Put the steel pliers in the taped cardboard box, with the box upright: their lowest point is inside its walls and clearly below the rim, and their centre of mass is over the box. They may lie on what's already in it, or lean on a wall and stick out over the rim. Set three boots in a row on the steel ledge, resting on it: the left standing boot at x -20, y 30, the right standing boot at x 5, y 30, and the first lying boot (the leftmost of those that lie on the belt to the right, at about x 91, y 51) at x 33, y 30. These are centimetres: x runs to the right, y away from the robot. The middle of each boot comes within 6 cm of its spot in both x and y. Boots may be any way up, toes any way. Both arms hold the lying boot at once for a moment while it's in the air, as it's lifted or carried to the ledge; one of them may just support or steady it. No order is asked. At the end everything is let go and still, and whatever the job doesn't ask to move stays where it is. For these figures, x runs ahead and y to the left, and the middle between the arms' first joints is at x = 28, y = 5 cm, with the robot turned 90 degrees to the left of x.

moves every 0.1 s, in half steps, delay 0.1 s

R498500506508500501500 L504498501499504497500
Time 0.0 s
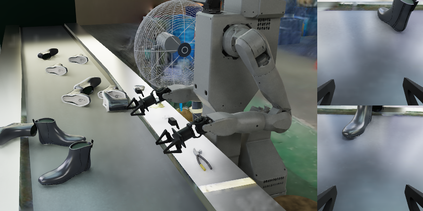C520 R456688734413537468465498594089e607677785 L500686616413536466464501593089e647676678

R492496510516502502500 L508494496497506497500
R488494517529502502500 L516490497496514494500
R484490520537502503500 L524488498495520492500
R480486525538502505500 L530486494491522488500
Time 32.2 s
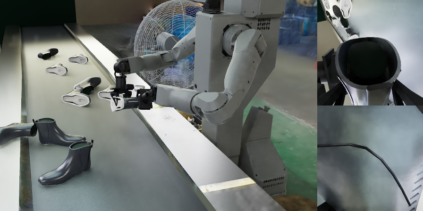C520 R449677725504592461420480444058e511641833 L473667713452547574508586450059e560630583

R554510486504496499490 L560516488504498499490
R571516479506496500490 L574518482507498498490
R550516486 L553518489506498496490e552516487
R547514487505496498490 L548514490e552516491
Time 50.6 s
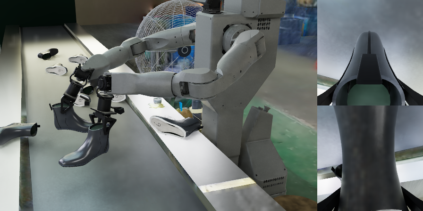C520 R380667681453587487511491401065e466610777 L437667617485597483573499431064e544607582

R571500479501488496490 L562498488501494498490
R571500481503488499490 L562498486499492497490
R571500481503488499490 L562496488500492500490
R571500481503488497490e507516515 L562498488500494500490
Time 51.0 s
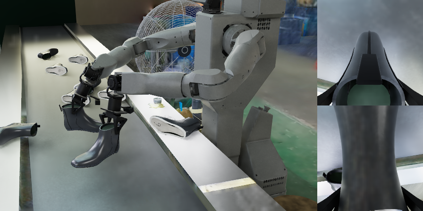C520 R394666675455588483520491402065e467611781 L449666615486597482576499435064e553606576

R571500479501486496490e507518511 L564500487500492500490
R572502477501486496490 L565500485500492500490e549484471
R571502479503486497490 L564500487500494500490e548482473
R571498479503488497490 L560494486498492499490
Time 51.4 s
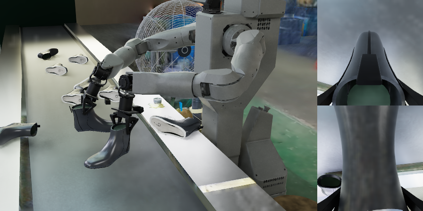C520 R406665671458588480527491404065e468612783 L460666614486597481579499439064e562605572

R574498478503486499490 L556490486499492502490
R574502478501486498490 L558492487500494500490
R572504477503488497490 L563496485500492500490
R571504479503488497490 L563500485498492499490
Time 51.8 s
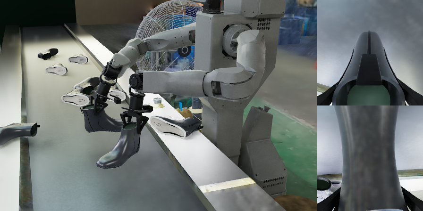C520 R422663665461589477537492407065e468613783 L472664612487597480582500443064e572602567

R570502478503488499490 L564504487499492497490
R576500472501486498490 L564504489501492498490
R580502472501484498490 L564504487501492498490
R578502473501486496490e505522485 L567504486501494498490e556482486
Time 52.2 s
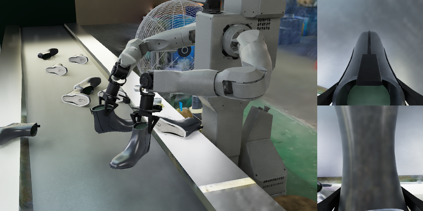C520 R432663662463590475543493410065e468613783 L483663610488597479585499447064e581601564

R575504474503486497490e506526483 L567506486499492497490e556482486
R578506473503486499490 L564500487500492500490
R580506472501484498490 L555496488499494502490
R580504472501484498490 L560500486499492502490
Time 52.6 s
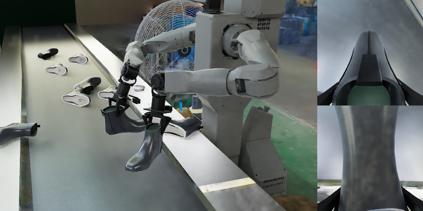C520 R448663656466590472552493415065e469617780 L497663607490597478588499452064e593598561

R578504473503486499490 L562504486498492499490
R575504474503486499490 L566510488499492497490
R578506473501486498490 L566510488501492498490
R580506474501486498490 L566508488501492498490
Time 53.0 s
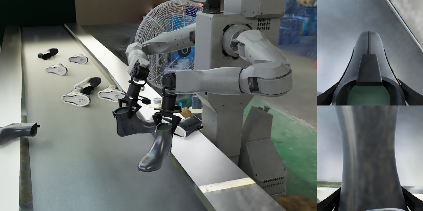C520 R462662651469590470559493420065e469618775 L508663605490597477590499457064e604596560

R580506474503486499490 L566508488501492498490
R580506474503484499490 L566510488501494498490
R580506472501484498490 L566510488501494498490
R580506474501486498490e512528466 L566510488499492497490
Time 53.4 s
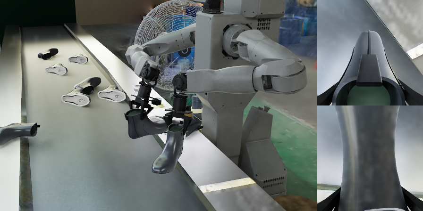C520 R476663646473590467566493425065e469620770 L520663603491597477592500462064e616593561

R580508474501486498490e513530464 L566510488499492497490
R582510474501484498490 L565510490501492498490
R582508474501484498490 L567510490501492498490
R582506474500484500490 L569510487501492498490
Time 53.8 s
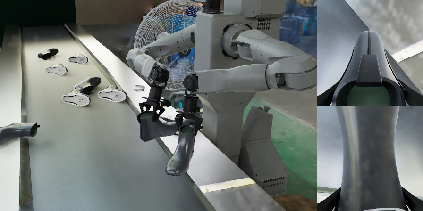C520 R489663641476591465572493431065e471623763 L531663601492597476594499467064e628590562

R582506474502484501490 L569510487501492498490
R582506474503486499490 L568510488499492497490
R582506472501486498490 L570510489499492497490
R582506472501484498490 L569512491501492498490
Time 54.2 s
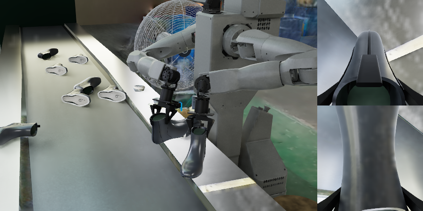C520 R503664636479591463578493438065e472625755 L543664599493597475596499472064e641586566

R581508476501484498490 L567510490501492498490
R583506477501484498490 L570510489501490496490e558454527
R584506475500484500490 L568510488501492498490e556448529
R584506475500486500490 L576514491501492498490e559444532
